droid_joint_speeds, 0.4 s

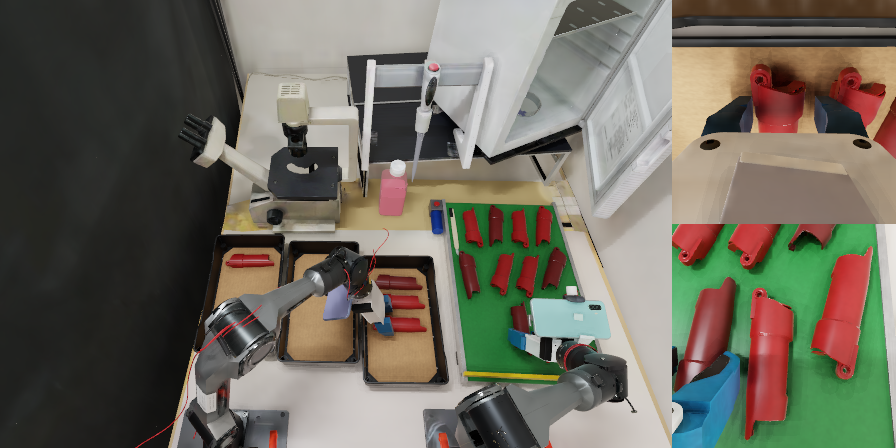R joints -69 60 -29 40 57 52, 194 -396 61, 57 -2 -82, -5 -100 -1, 35. L joints -43 111 -80 -15 54 11, 248 -84 26, 0 -29 -96, 100 -1 0, 45. Camera -117 25 1007, 56 2 -83, 1 -100 -2

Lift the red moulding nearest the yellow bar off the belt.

[0.16, -0.09, -0.26, -0.15, 0.18, 0.34, 0.77, -0.01, -0.09, -0.13, 0.04, 0.21, -0.08, 0.66]
